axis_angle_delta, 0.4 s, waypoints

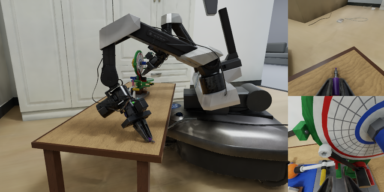R 310 -13 454, 71 -5 -70, -11 -99 -3, 20. L 183 499 314, -61 35 -71, 49 87 1, 11. Camera 76 1048 600, 21 -95 -25, -98 -21 0

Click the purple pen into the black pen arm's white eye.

right position: -0.4 -0.7 0.4; rotation: 0.77 0.26 0.58 4.1; gripper: 2.0
left position: 0.0 -0.4 0.9; rotation: -0.06 0.23 -0.97 1.3; gripper: 0.0
